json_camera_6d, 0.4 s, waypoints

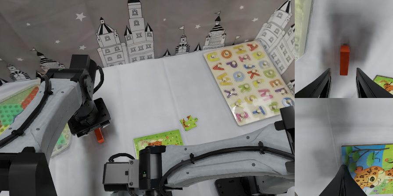R 18 232 616, 2 44 90, -19 -88 44, 0. L -151 84 655, 0 46 89, 90 -39 21, 41. Camera 684, 0 -44 -90
{"right": {"position": [0.018, 0.232, 0.616], "rotation": [-0.982, 0.178, -0.067, -0.189, -0.879, 0.438], "gripper": 0.000}, "left": {"position": [-0.151, 0.084, 0.655], "rotation": [-0.444, -0.795, 0.414, 0.896, -0.394, 0.205], "gripper": 0.041}}

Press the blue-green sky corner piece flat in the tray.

{"right": {"position": [0.018, 0.233, 0.617], "rotation": [-0.982, 0.178, -0.070, -0.190, -0.879, 0.437], "gripper": 0.000}, "left": {"position": [-0.151, 0.083, 0.655], "rotation": [-0.438, -0.796, 0.418, 0.899, -0.390, 0.199], "gripper": 0.040}}
